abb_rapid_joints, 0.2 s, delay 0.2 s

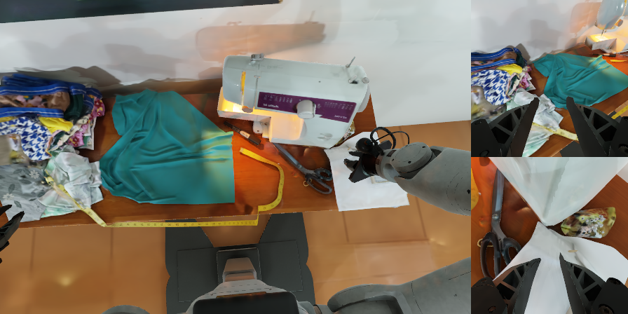R joints -122 51 66 -115 96 -5 11, 355 -359 87, 35 18 -92, 62 -78 8, 31. L joints 156 -43 -170 -98 -41 24 -76, 259 502 266, 70 -42 -58, -51 -86 1, 40. Camera 176 0 929, 24 -2 -97, -9 -100 0
T_ROB_R: MoveAbsJ [-122.0,50.6,65.6,-114.8,96.1,-4.9,10.7], vmax, fine, tool0;
T_ROB_R: g_MoveTo 30.9;
T_ROB_L: MoveAbsJ [155.9,-43.1,-170.3,-98.1,-40.7,23.6,-75.8], vmax, fine, tool0;
T_ROB_L: g_MoveTo 40.0;

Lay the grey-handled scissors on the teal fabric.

T_ROB_R: MoveAbsJ [-131.5,56.7,75.6,-120.6,92.9,-8.9,8.0], vmax, fine, tool0;
T_ROB_R: g_MoveTo 31.5;
T_ROB_L: g_MoveTo 39.9;
